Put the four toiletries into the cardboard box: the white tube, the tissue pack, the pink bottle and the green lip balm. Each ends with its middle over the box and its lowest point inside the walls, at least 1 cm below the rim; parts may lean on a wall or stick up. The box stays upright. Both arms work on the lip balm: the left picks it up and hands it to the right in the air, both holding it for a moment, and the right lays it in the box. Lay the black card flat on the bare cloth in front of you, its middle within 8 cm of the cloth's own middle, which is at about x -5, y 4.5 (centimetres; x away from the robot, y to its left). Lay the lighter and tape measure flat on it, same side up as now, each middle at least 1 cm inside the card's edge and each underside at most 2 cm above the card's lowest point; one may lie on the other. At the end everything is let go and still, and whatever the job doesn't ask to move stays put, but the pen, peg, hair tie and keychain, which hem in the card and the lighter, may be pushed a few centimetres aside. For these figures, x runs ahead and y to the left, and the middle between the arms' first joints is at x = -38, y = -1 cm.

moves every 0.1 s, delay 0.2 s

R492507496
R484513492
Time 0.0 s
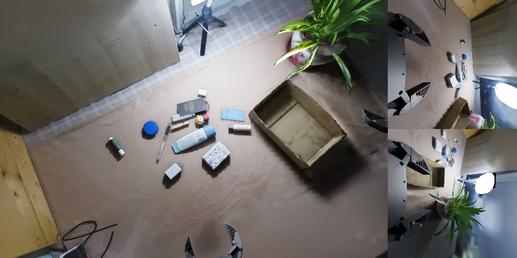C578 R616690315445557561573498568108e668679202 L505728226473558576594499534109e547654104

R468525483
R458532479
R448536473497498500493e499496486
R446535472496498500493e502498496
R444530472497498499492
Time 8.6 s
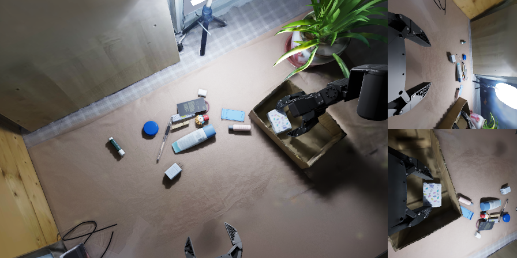C578 R571745308461591484463500593085e663644281 L505728226473558576594499534109e547654104

R489449488
R485455485
R472470480501499501493
R463482478501499502493e480513504
R450496475500498503485e466524504
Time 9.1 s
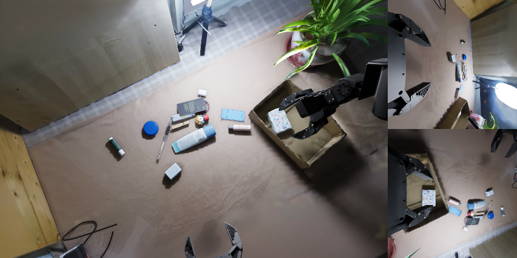C578 R567724302461591484464501593085e665637282 L505728226473558576594499534109e547654104

R443507477499498503489
R441516490500498503484
R443521503500499502489
R444522506500499502487
R441518504500498503491
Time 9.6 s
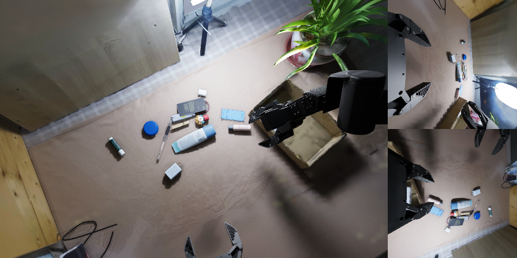C578 R542725295457589484462498593066e647646284 L505728226473558576594499534109e547654104

R442515501500497507495
R442513498500496510500e460518484
R455512497500497508500e468516484
R464509493499498507500
R481504497500499504500
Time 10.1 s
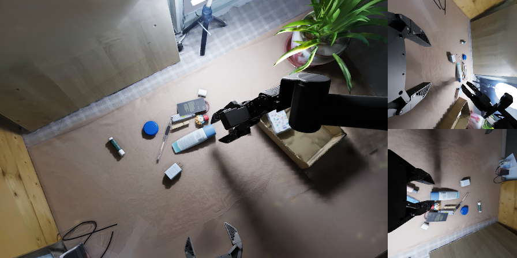C578 R513733297448584483458493591055e624653280 L505728226473558576594499534109e547654104

R494501498
R498499499
R498499499
R498499499
R498499499
R498499499
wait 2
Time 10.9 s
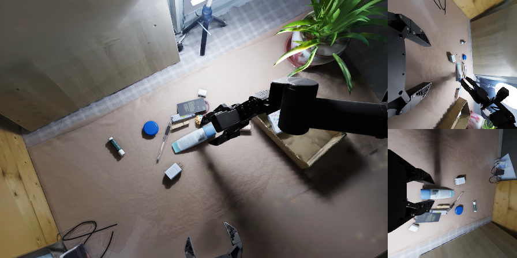C578 R506735296445581482457491590055e618656277 L505728226473558576594499534109e547654104

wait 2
R494509498
R488518496
R487523493
R489523493
R491519495
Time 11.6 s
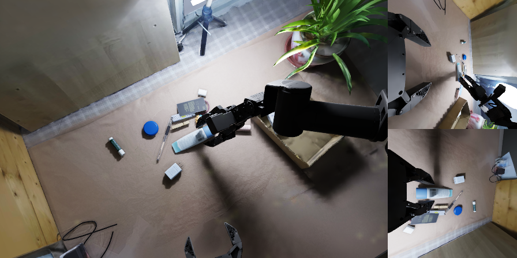C578 R502739295444581482457490590055e614657275 L505728226473558576594499534109e547654104

R494516496
R498510498500500499472
R500506499500500499472
R501503500500500499480
R502502500500500499485
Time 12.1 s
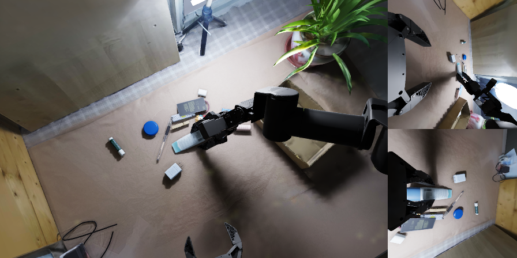C578 R498745294444581482458491590046e607658271 L505728226473558576594499534109e547654104

R502502500500500499485
R502502500500500499485
R503490500
R503478500
R506464503
R509456505
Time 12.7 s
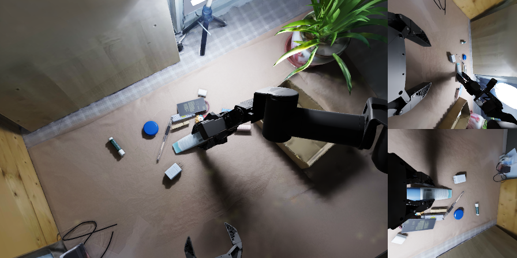C578 R499744293446582482458492590044e608657272 L505728226473558576594499534109e547654104

R506471506
R499487503
R499497500
R499497500
R499497500
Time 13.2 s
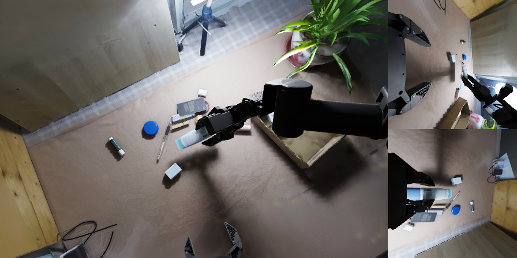C578 R502732294446582482457491590044e615654277 L505728226473558576594499534109e547654104

R499497500
R499498501
R499498501
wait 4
R509495503500505501490
R518491506500511501490
R529488507500517500490
R534485505499521500490
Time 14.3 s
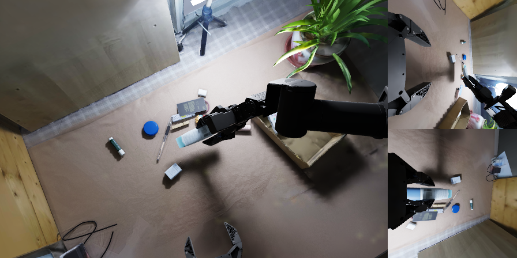C578 R504730296444581486463491592044e618655277 L505728226473558576594499534109e547654104

R535485504499521501490
R534486503499521501490
R535488500499520500490
R535488498499519501490
R544489493499519501490
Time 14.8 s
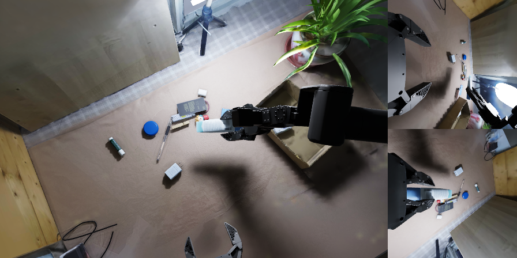C578 R522723299443582508500490600044e634663273 L505728226473558576594499534109e547654104

R553489488499520501490
R555493483499521501490
R555497482499522501490
R558500492499523501490
R563501501499525501490
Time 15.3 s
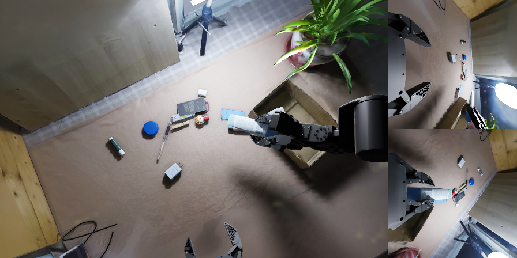C578 R546717296449581528535490593044e646676256 L505728226473558576594499534109e547654104

R561506509498524500490e529508461
R556509514498523500490e528502469
R551516515499522499490
R545522509499521499490
R534535500499521499490
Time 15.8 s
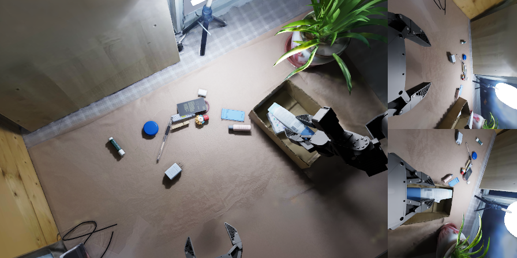C578 R575717300464580547571491570044e659681237 L505728226473558576594499534109e547654104

R525545494498521500490e512500467
R514549485496516500490e506500472
R512545487498513498490
R504535490498506500490
R499529490
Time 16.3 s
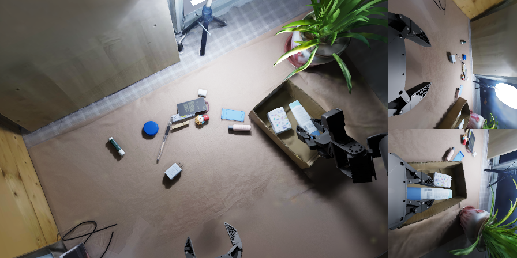C578 R590735302483580557591490540044e665682223 L505728226473558576594499534109e547654104

R502516496499500499514
R501508496499500499506
R500502497
R500502497
R499502497
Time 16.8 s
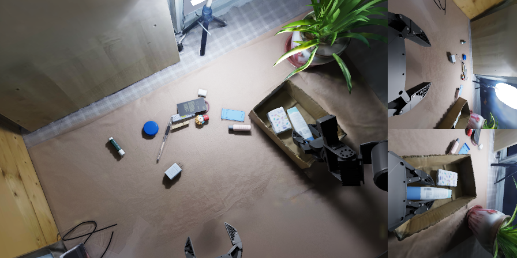C578 R590743300485581556592491538050e665682220 L505728226473558576594499534109e547654104

R499502497
R500502498
R500501499
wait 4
R499488500
R499475500
R492454505499490499500
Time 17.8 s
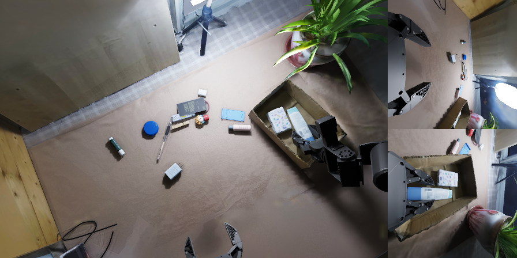C578 R590743299485582555592491538050e664682221 L505728226473558576594499534109e547654104

R486442507498481498500
R479441518500479498500
R474451519499479498500e480491566
R460472521498479498500e484481574
R454492524498479496500
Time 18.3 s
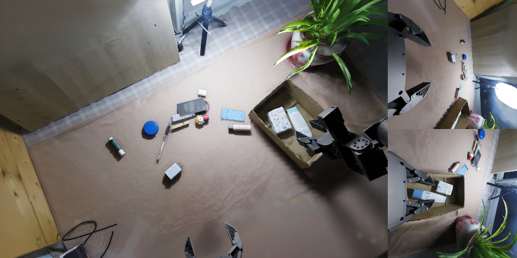C578 R583722298474586544578491562050e656682234 L505728226473558576594499534109e547654104

R442502512496477496494
R439505506497477496494e468467559
R439505494498477496493
R442504485498477496500
R451510487496476497500e469461538
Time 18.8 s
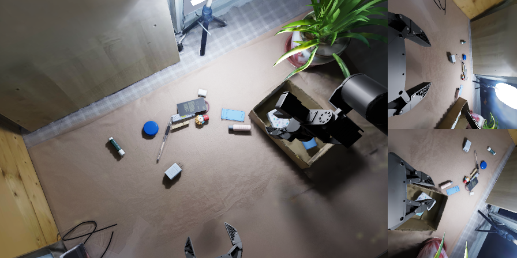C578 R556722302465591524547494588045e644670265 L505728226473558576594499534109e547654104

R463516498497477496500e479452540
R483523516499480495500
R494526523500482496500
R503516518501491497500
R505505508501498498500
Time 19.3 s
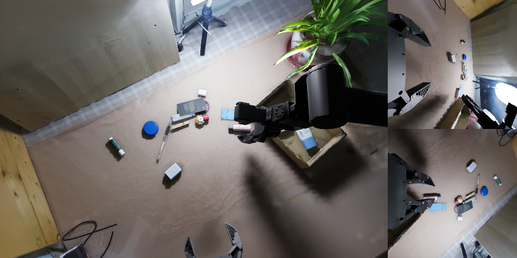C578 R535730299464593502508501600042e630653282 L505728226473558576594499534109e547654104

R501499502
R501499502
R501499502
R501499502
hold
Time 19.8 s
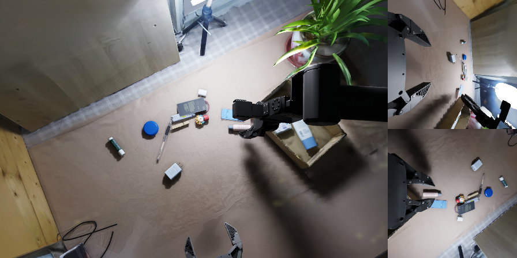C578 R536733302466594501503500600042e629648284 L505728226473558576594499534109e547654104

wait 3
R501511500
R503522500
R502528497
R497526496
R494520496
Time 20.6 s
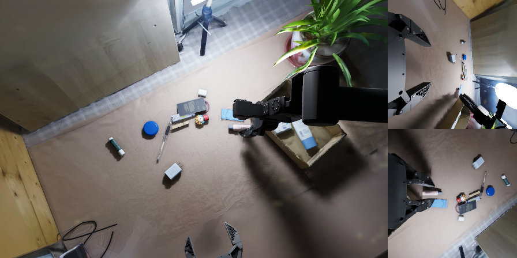C578 R536738303465594502504499600042e629650283 L505728226473558576594499534109e547654104

R495517497
R497510497500499500471
R498504496500499500471
R499501497500500500479
R500502497499500499493
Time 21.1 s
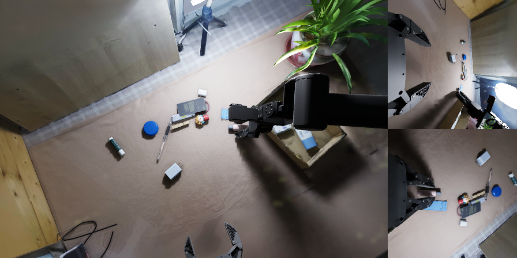C578 R535745303465594502503499600027e627652281 L505728226473558576594499534109e547654104

R500502496
R500501497
R498490496
R497478495
R500463498
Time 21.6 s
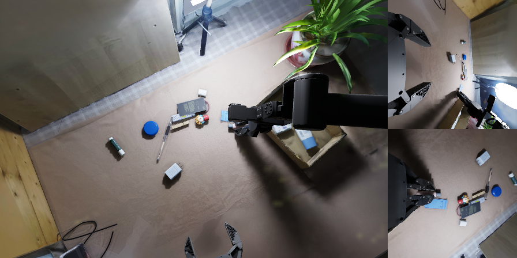C578 R535745302466594501503500600016e626652282 L505728226473558576594499534109e547654104

R507456501
R505471504
R499488506
R500497504
R500498504e502503498
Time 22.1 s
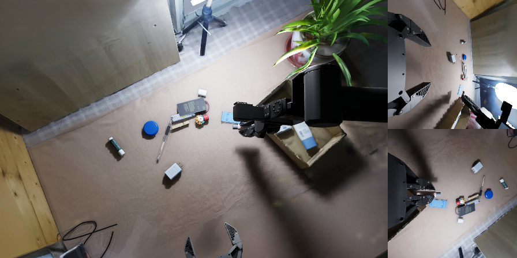C578 R537732300466594500503501600016e630649284 L505728226473558576594499534109e547654104

R499498503
R498498500
R499498501
R499498502
R499499502
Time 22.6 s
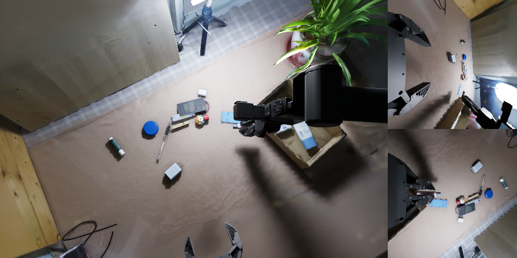C578 R537732300466594500503501600016e630649284 L505728226473558576594499534109e547654104

hold
hold
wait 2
R502490497500503502500 L490501507499498500492
R504480495501506504500 L481503514499496499492
R513472497501510505500 L464501528499493499479e477535524
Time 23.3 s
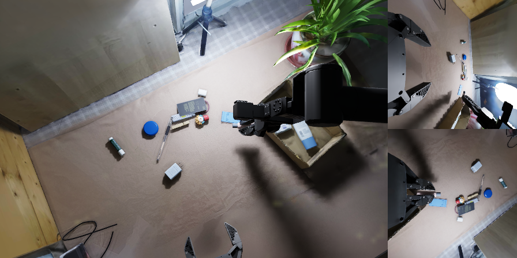C578 R537731300466594501504500600016e631650283 L505728226473559576594499535108e546655105

R523469498500513504500 L452504535497491499482e468544536
R536477505499515501500e530510492 L445502542498492500472
R545487510499516500500e535504494 L444502544498491500480
R553502524500517497500 L444502544498490499472
R552512527499518497500 L445501546498490499481e466530564
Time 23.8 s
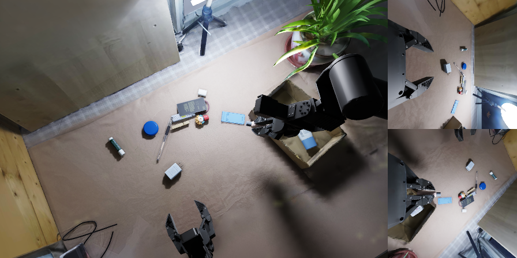C578 R548718299463592509524500597016e641655279 L485732240465565568588499547079e536673121

R538521526499514498500 L444501545498489499473e462521564
R525527523499509498500e518491501 L444501544497490499481
R510530515499504498500e507491505 L446502543498493499484
R505532514 L447502543500495499492
R500527506 L455503533
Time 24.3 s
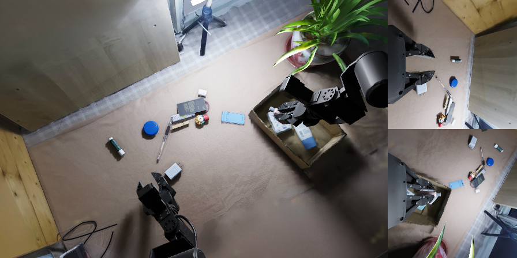C578 R565727311468593516546501589016e654655277 L458735261456570557579500562042e521685152

R500523501 L464501527500498500500e468490528
R500513499500500500511 L481501514e478492513
R501506497500500500511 L493499504
R500501499500500500508
Re500495503
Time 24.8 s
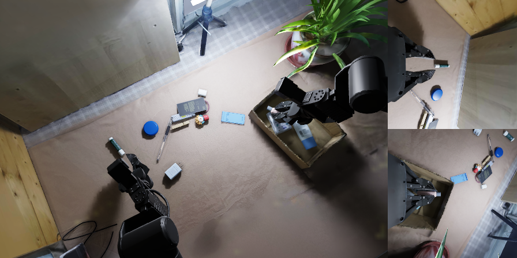C578 R566737314469594516546500589021e653656277 L441737274454570554576499565037e508683169

Re500495503
R503501503
R501501502
hold
hold
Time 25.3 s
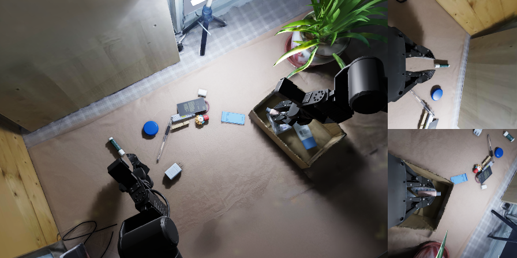C578 R566737314469594516546500589026e653655278 L441737274454570554576499565037e508683169

hold
hold
hold
R501489501 L496508507
R502479502 L492515514
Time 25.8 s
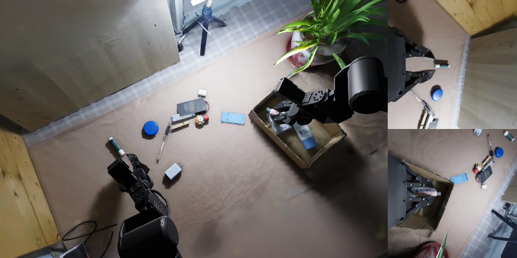C578 R566737314469594516546500589026e654654278 L441737274454570554576499565037e508683169

R502476507501491502500 L492516516500501500500
R503480509500481503500 L492515516
R503480503500478503500 L492513513
R500479497501479503500 L493510511e489494510
R494476485501479502505 L497504507500501500472e491495504
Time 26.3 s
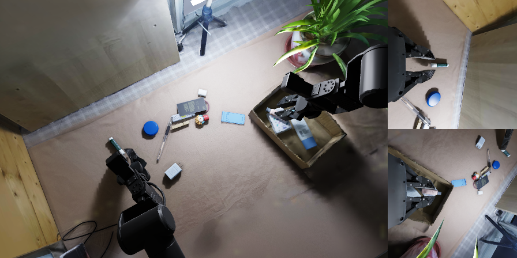C578 R567729315464593509530502595026e657647281 L437744279454570554576500565037e505682174

R489474476501478502505 L497501501499501500472
R484469470500477504507 L500499501500500500480
R486469469500478503500 L501500501500500500493
R486467471501479503506 L501500501500500500493
R486467470500478503500 L501500501500500500493
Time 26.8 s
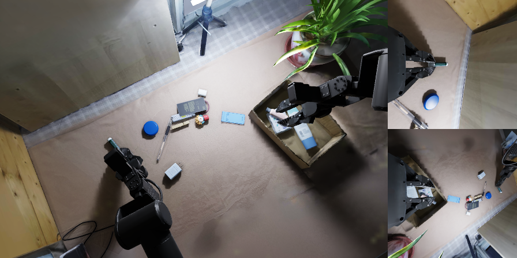C578 R562716304459591493490503599032e661636285 L436746281454570554576500565017e503680176

R488471473500478503505 L501488501
R489475476500478504500 L502476501
R493485481500478503500 L506463502e495498493
R495493487500479503500e498501501 L510459500e497499493
R496501491500481503500e496506500 L506474500
